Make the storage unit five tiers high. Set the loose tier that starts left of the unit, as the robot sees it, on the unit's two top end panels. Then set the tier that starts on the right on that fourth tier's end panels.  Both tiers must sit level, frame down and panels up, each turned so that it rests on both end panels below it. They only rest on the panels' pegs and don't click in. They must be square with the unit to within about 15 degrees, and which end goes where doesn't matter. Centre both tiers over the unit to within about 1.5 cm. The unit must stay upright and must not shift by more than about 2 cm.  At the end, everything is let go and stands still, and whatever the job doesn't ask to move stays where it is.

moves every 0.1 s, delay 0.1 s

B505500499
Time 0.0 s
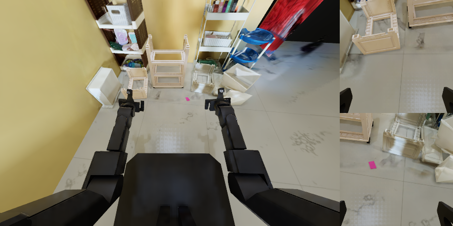C560 R578633355509554584599485498099e583609238 L443634353490555583599516501099e436610236

R499505498 L500503498 B510499500
R499506497 L500503498 B515499501
R499506497 L500503498 B518499501
R499506497 L500503498 B520498501
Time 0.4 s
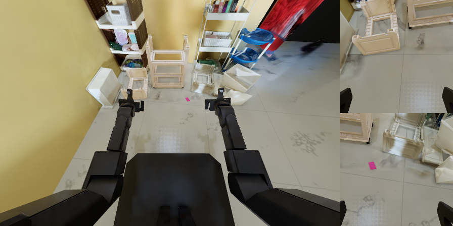C560 R578633355509554584599485498099e583609237 L443634353490555583599516501099e436610236

R499505498 L500503498 B520498501
R499504498 L500502499 B520498501
R499502499 B520498501
B520498501
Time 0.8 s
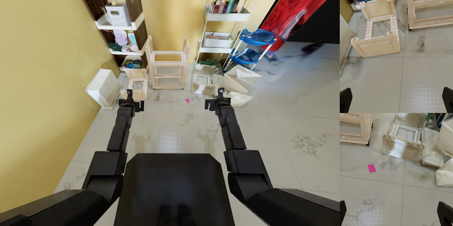C560 R578633355509554584599485498099e583609237 L443634353490555583599516501099e436610236

B520498502
B520498502
B521498502
B521498501
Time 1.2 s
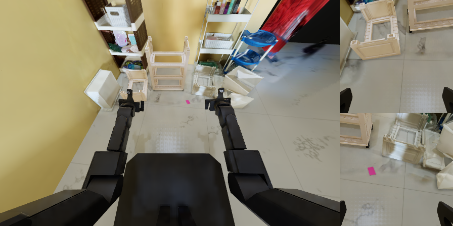C560 R578633355509554584599485498099e583609237 L443634353490555583599516501099e436610236

B521497501
B520497502
B520497502
B520498502
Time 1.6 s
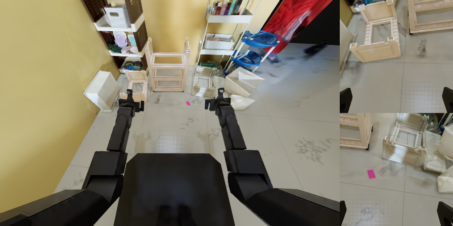C560 R578633355509554584599485498099e583609237 L443634353490555583599516501099e436610236

B520498502
B520498501
B520498501
B520498501
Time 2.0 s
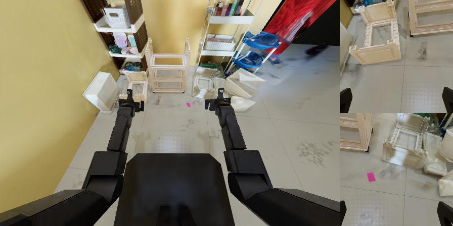C560 R578633355509554584599485498099e583609237 L443634353490555583599516501099e436610236

B520498502
B520497502
B520497502
B520497501
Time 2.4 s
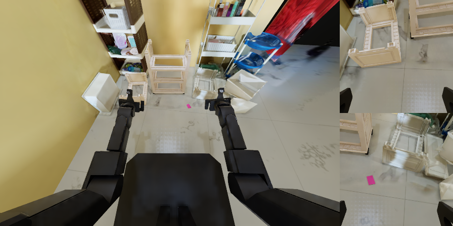C560 R578633355509554584599485498099e583609237 L443634353490555583599516501099e436610236

B520498501
B520498501
B521498502
B521498502
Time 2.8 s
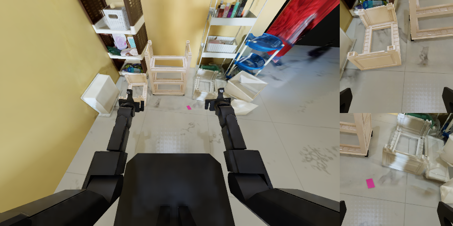C560 R578633355509554584599485498099e583609237 L443634353490555583599516501099e436610236

B521498502
B520498502
B520498501
B520497501
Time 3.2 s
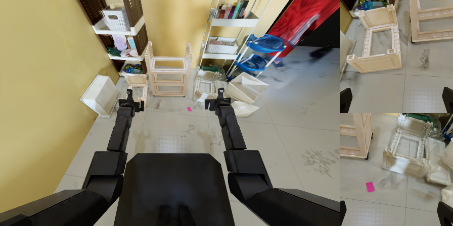C560 R578633355509554584599485498099e583609237 L443634353490555583599516501099e436610236

B520497501
B520497501
B520498502
B520498502
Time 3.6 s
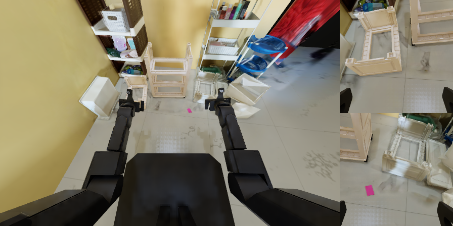C560 R578633355509554584599485498099e583609237 L443634353490555583599516501099e436610236

B520498502
B520498502
B520498501
B520498501
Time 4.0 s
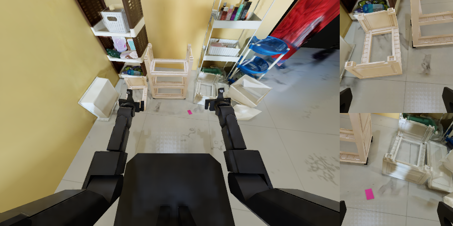C560 R578633355509554584599485498099e583609237 L443634353490555583599516501099e436610236

B520497501
B520497502
B520497502
B520498502
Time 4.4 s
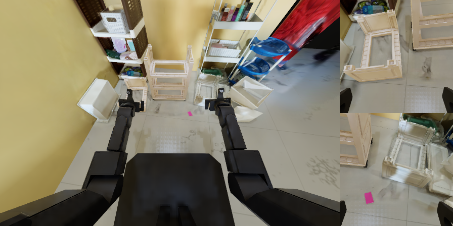C560 R578633355509554584599485498099e583609237 L443634353490555583599516501099e436610236

B521498502
B521498501
B521498501
B520498502
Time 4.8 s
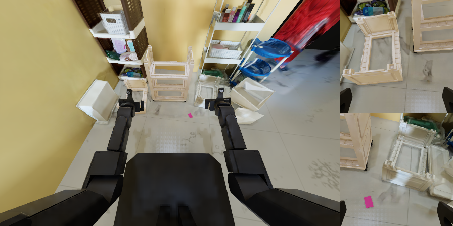C560 R578633355509554584599485498099e583609237 L443634353490555583599516501099e436610236

B520498502
B520497502
B520497501
B520497501
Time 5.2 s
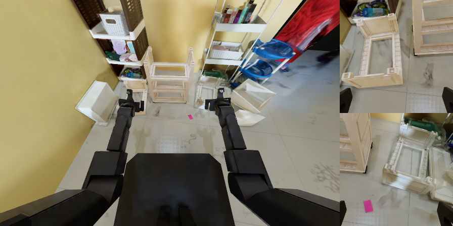C560 R578633355509554584599485498099e583609237 L443634353490555583599516501099e436610236

B520498501
B520498501
B520498502
B520498502
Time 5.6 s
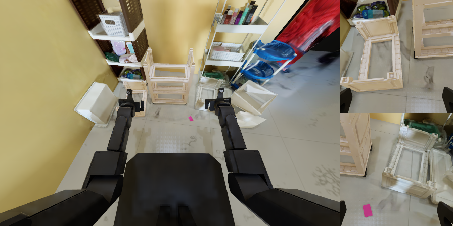C560 R578633355509554584599485498099e583609237 L443634353490555583599516501099e436610236

B520498502
B520498501
B520497501
B520497502
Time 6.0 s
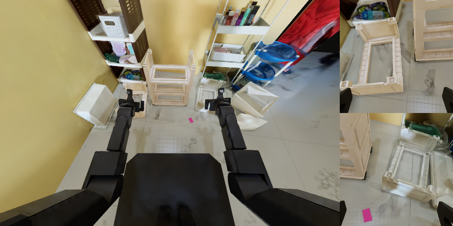C560 R578633355509554584599485498099e583609237 L443634353490555583599516501099e436610236

B520497502
B521498502
B521498501
B521498501
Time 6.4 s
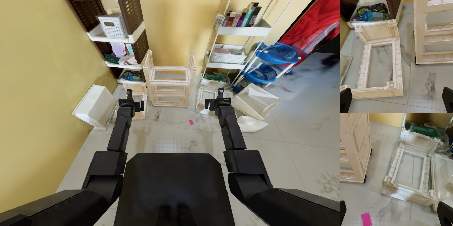C560 R578633355509554584599485498099e583609237 L443634353490555583599516501099e436610236

B520498501
B520498502
B520498502
B520498502
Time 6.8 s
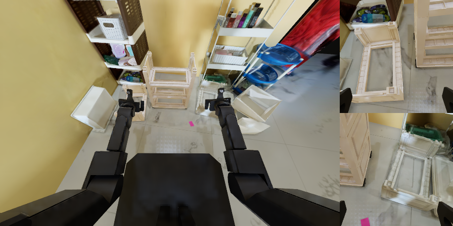C560 R578633355509554584599485498099e583609237 L443634353490555583599516501099e436610236

B520497502
B520497501
B520497501
B520498501
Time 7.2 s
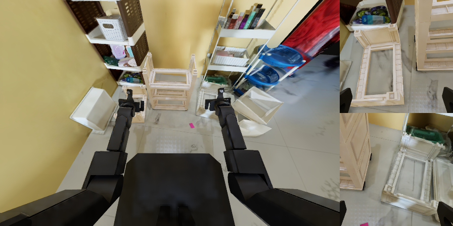C560 R578633355509554584599485498099e583609237 L443634353490555583599516501099e436610236

B520498502
B520498502
B520498502
B520498501
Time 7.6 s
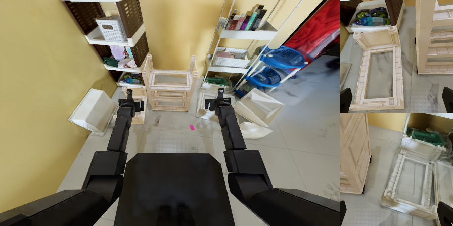C560 R578633355509554584599485498099e583609237 L443634353490555583599516501099e436610236

B520498501
B520498502
B515498501
B511498501
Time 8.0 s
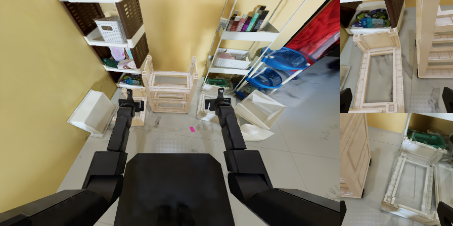C560 R578633355509554584599485498099e583609237 L443634353490555583599516501099e436610235

B506498500
hold
hold
hold
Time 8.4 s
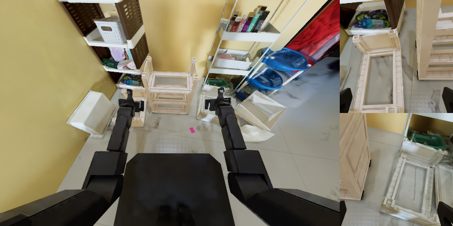C560 R578633355509554584599485498099e583610237 L443634353490555583599516501099e436610235

R502502496499503501500 L498502496499498499500
R504504493499505502500 L496504493499496498500
R504509485498509504500 L493508487498494497500
R504513479497512506500 L490509482497492496500
R504512475497515507500 L490511477496489494500
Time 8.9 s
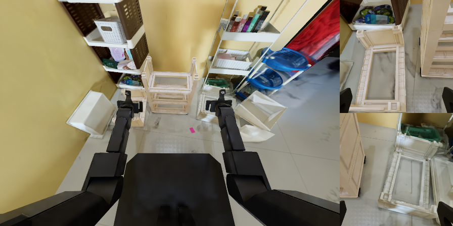C560 R581637350517558580599489487099e579611234 L439637349485558580599514508099e438610233

R507510474497517507500 L489511475496488493500
R507509473498517508500 L488512474495487493500
R507511473497517507500 L485512473495487494500
R508512472497517507500 L485511474496487494500
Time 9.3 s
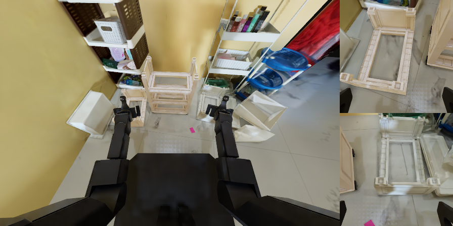C560 R585642339530564571593496464099e570612228 L433642339476565572597508525099e442611227

R508511473497517508500e485501488 L486513472496486493500
R509511472497517508495e489501489 L486513472496486493495
R508511474497516506495 L487513472495486493495
R505512474497517507500 L486513473495486493500
